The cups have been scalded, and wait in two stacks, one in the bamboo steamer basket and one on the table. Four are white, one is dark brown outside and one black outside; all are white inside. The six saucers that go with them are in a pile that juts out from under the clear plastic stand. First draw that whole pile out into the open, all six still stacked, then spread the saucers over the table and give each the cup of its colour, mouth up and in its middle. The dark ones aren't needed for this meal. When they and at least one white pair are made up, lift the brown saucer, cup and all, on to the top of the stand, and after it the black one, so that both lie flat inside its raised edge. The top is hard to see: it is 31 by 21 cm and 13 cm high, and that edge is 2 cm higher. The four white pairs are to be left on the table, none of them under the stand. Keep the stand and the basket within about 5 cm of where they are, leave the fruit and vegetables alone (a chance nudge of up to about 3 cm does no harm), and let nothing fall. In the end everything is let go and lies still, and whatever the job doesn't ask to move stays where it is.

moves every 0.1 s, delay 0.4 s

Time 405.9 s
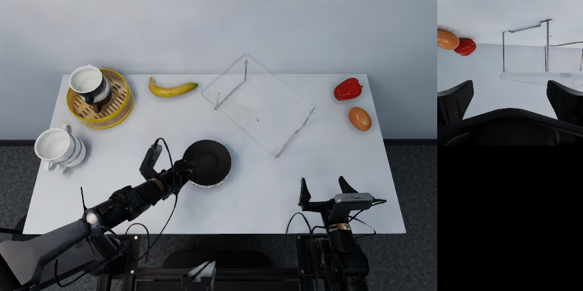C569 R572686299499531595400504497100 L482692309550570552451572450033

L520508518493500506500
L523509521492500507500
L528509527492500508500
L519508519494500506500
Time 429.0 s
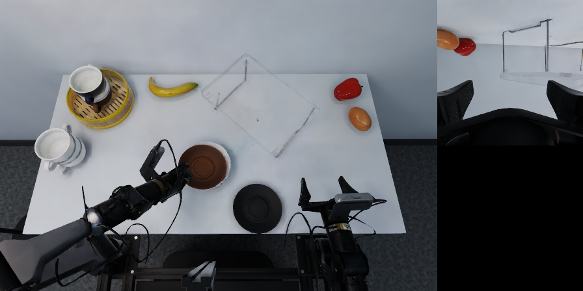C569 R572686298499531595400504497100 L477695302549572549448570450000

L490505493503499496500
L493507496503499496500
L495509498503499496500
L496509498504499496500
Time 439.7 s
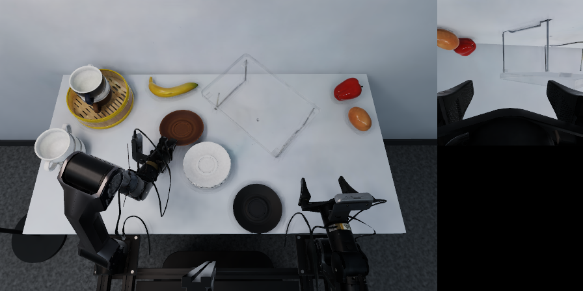C569 R572686298499531595400504497100 L463713339533547581482588456004

L500502499499500501535
L499502498499500501515
L499502498
L499502498
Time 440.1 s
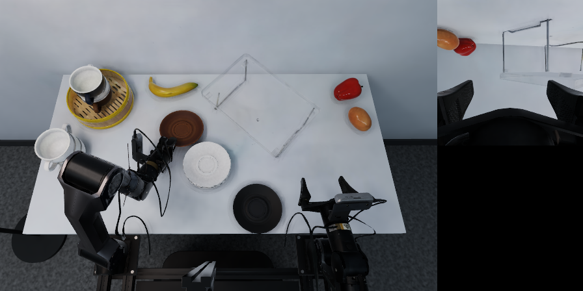C569 R572686298499531595400504497100 L463713340534547582482588457035

L499502498
L499502499
L499502499
L499502499
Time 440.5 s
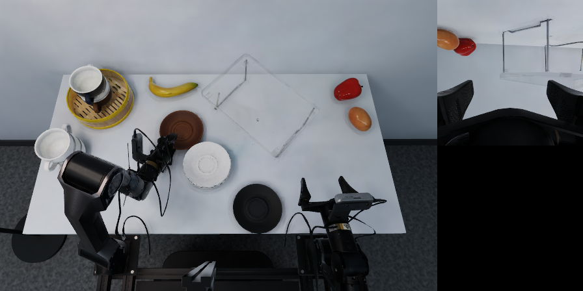C569 R572686298499531595400504497100 L463713340534547582482588457049

L495500489
L491498479
L491483479493500503500
L494468485489499504500
L496461491485499506500
L497463493484499507500
L497478495488500505500
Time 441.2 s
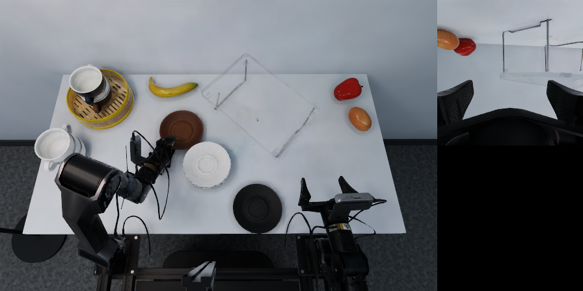C569 R572686298499531595400504497100 L461711335533548581481587455049

L498493495492500503500
L499501497496500501500
hold
hold
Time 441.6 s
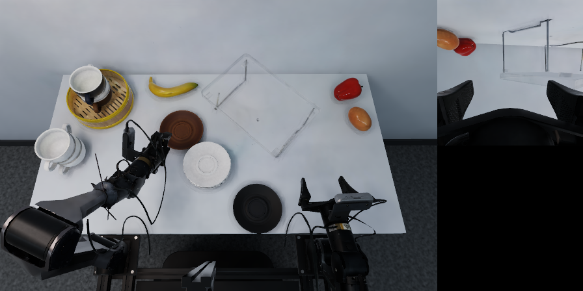C569 R572686298499531595400504497100 L460697333529561574476579444049

hold
hold
hold
hold
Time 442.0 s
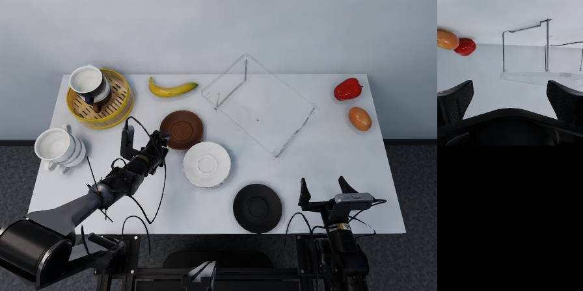C569 R572686298499531595400504497100 L460697332529563572475577442049

hold
L514502504496503502460
L528503507493506503460
L539505508491509505466
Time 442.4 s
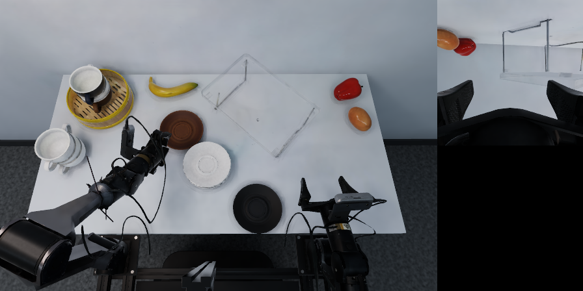C569 R572686298499531595400504497100 L460697333529563572475577442049

L543508505489510505486
L540510502489510505500
L541510500489510505500
L542510498489510506500
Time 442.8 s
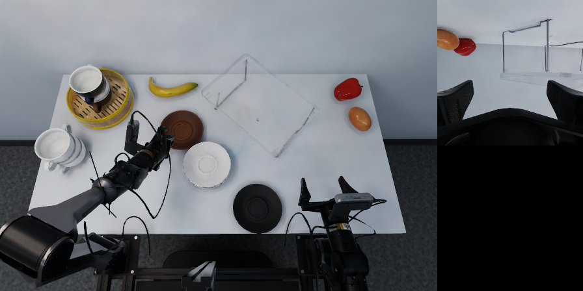C569 R572686298499531595400504497100 L467696335531567568470575440000

L541509497490510506500
L541509495490510507500
L542510494491511507500
L541510492491510507500
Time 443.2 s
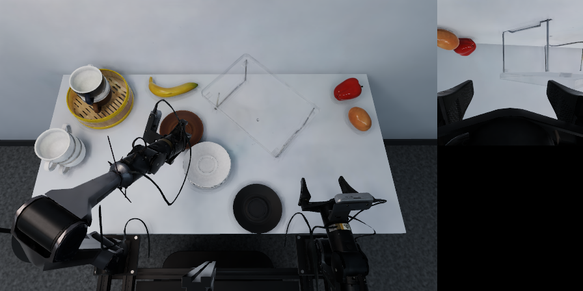C569 R572686298499531595400504497100 L481697337535575557460566437000

L541512490491510507500
L542514489491510507500
L534513490492508506500
L523523492494505504500
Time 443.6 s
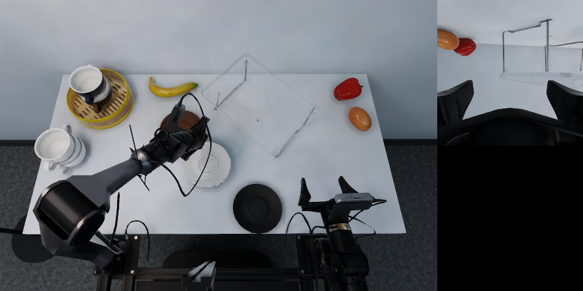C569 R572686298499531595400504497100 L494698337535582546449558436000

L514532495496503503500
L506530494497502502500
L503521493
L499514491
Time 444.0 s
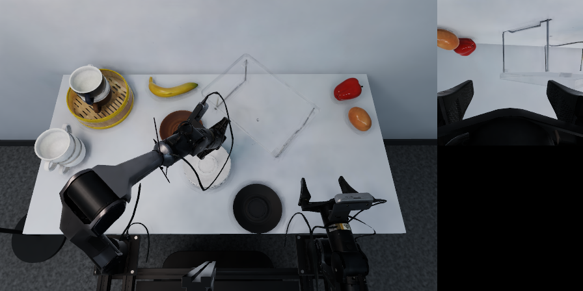C569 R572686298499531595400504497100 L505700335534586537441550437000

L496514489
L495513487
L495511487
L494508487
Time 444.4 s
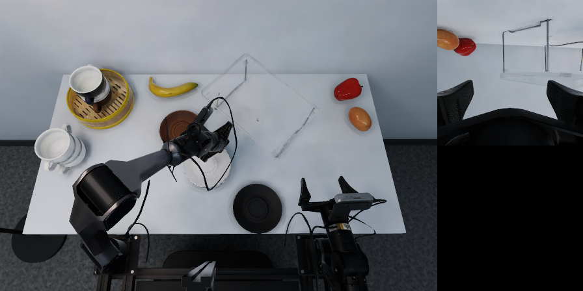C569 R572686298499531595400504497100 L506707335533588535440548437000

L493507485
L491509483
L489510482
L492507485
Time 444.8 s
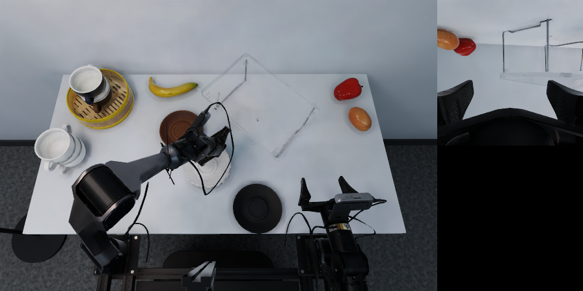C569 R572686298499531595400504497100 L504710332533587536439549437000

L495505487498501502500
L498493490498501502500
L499482492497501502500
L491477485502501498500
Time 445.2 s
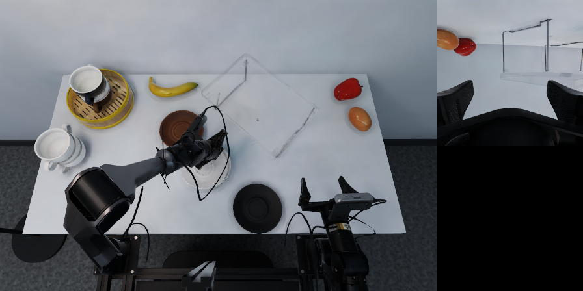C569 R572686298499531595400504497100 L501710330534587537440550438000

L485473479507501492500
L477481471508501491500
L474490468508501492500
L473494468507500493500
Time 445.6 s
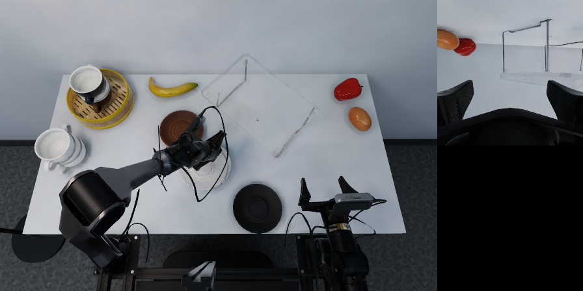C569 R572686298499531595400504497100 L500705328533587536440549437000

L481497478504500495500
L482497478504500495500
L479497474505501496500
L473497469505501495500
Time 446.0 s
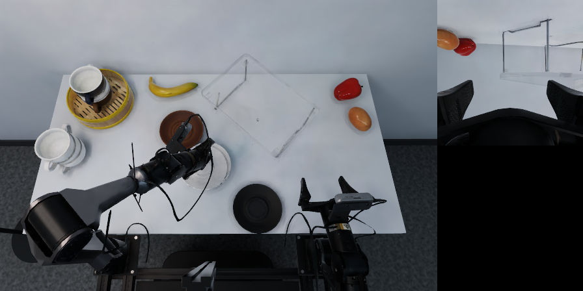C569 R572686298499531595400504497100 L491700318541580543444559442000

L480499477504501496500
L480498477504500496500
L479497476504501495500
L478498474504501495500
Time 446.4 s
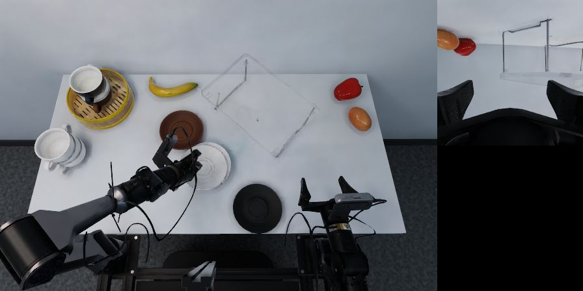C569 R572686298499531595400504497100 L483698310545576547447565445000

L480500477503501496500
L488500485502501497500
L492505489503501497500
L493509491503501496500
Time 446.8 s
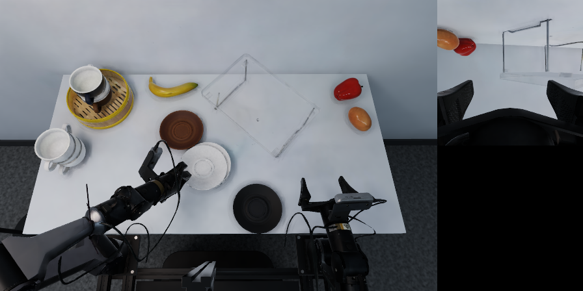C569 R572686298499531595400504497100 L476697303548572550450570448000

L494511491504501496500
L495509492503501496500
L496506494503501497500
L496506494503501497500
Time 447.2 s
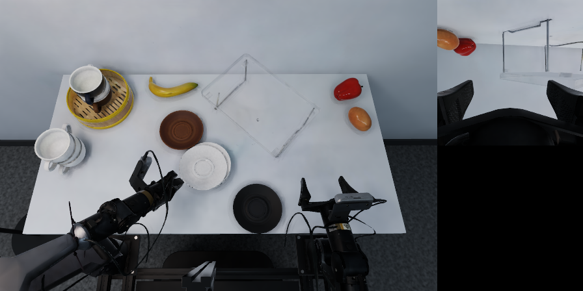C569 R572686298499531595400504497100 L472698299550569553452573451000

L496506495503500497500
L495507495503500497500
L496506496502500498500
L497504497
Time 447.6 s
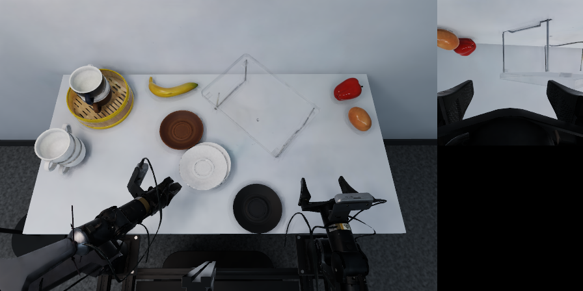C569 R572686298499531595400504497100 L470700296553566554454576453000

L498503498
L498504498
L498504498
L498504498
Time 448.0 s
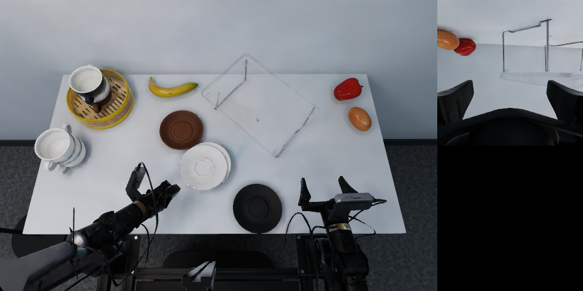C569 R572686298499531595400504497100 L470701296555562556457579456000

L499503499
hold
hold
hold
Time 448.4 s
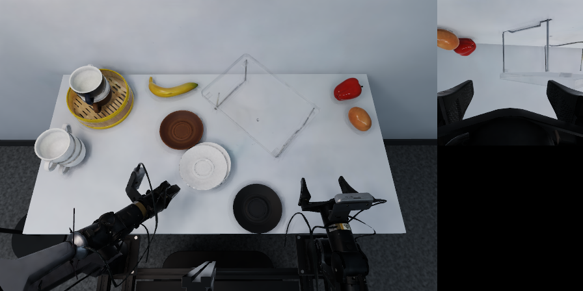C569 R572686298499531595400504497100 L469701295555562556457579456000

hold
hold
hold
hold
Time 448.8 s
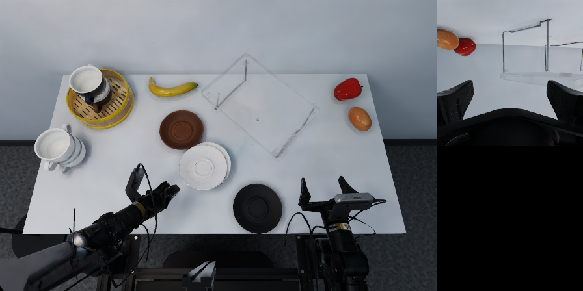C569 R572686298499531595400504497100 L469701295555561556457579456000

hold
L506505506502500499524
L511510511502500498524
L511507511503500498515
L512504511504501497500
L512504510504501497500
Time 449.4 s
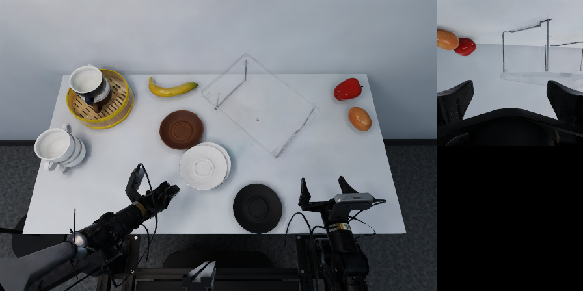C569 R572686298499531595400504497100 L469702296555562556457578456008

L512504510504501496500
L509502507503501497500
L508500507503500497500
L508501506503500497500
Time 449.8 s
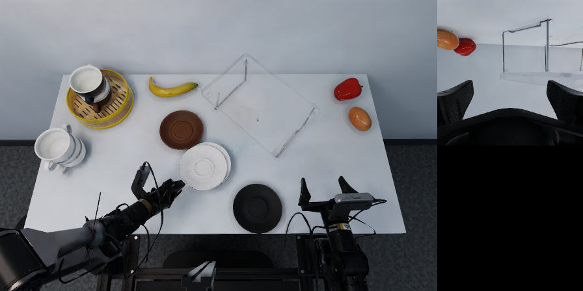C569 R572686298499531595400504497100 L473706299555560557458580457023

L508501506503501497500
L509501507503501496500
L509501507503501496500
L508499505503501497500
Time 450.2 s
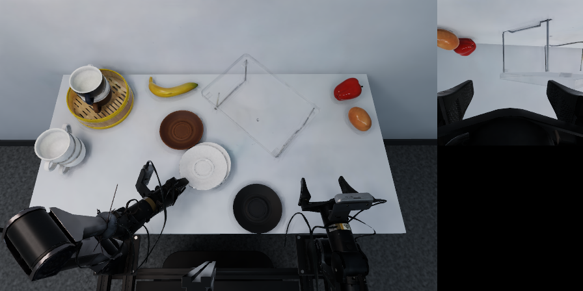C569 R572686298499531595400504497100 L475708301557558559460582459023

L506497504502501497500
L505497503
L504497502
L504497501
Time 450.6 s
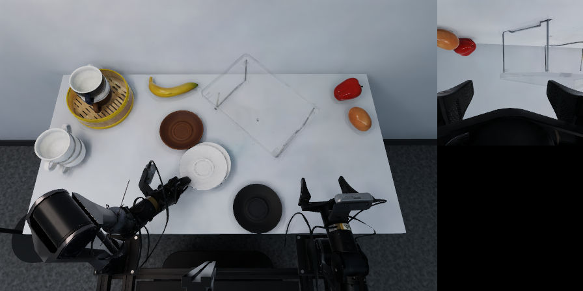C569 R572686298499531595400504497100 L476710303558555560461584461023

L504497501
L503497501
L503498501
L501499501
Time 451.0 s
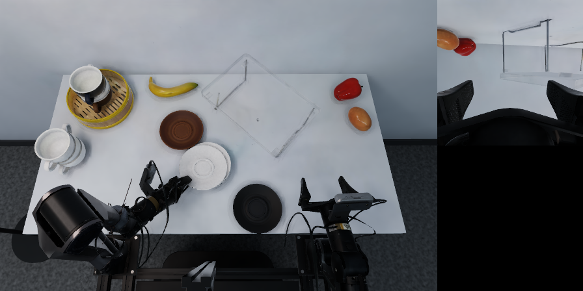C569 R572686298499531595400504497100 L476710303559554560462584462023

hold
hold
hold
hold
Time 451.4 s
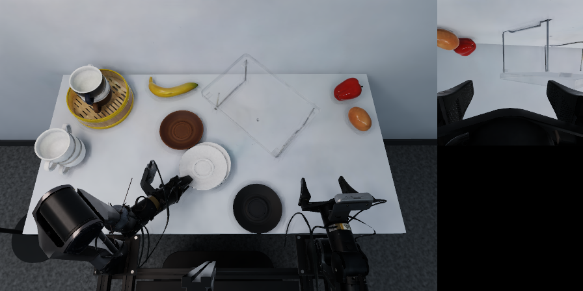C569 R572686298499531595400504497100 L477709303559553560463585462023

L500500500500500500477
L500500500500500501477
L500500500500500501491
L497504497
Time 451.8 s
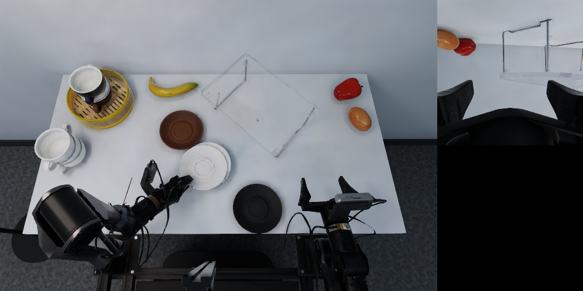C569 R572686298499531595400504497100 L477709303560553560463585462023

L497504497
L497504497
L498501498499500501497
L499497499500500500497
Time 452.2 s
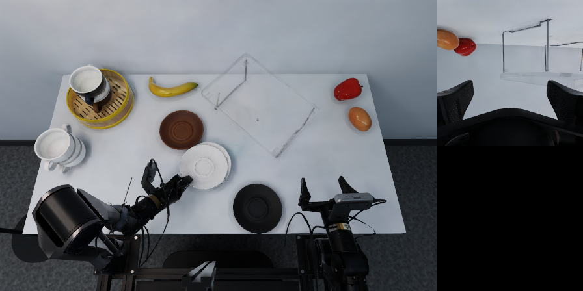C569 R572686298499531595400504497100 L478708304560551561464586463004

L500491500502500498497
L500487500503500497497
L502480502505500495497
L503476503507500493498
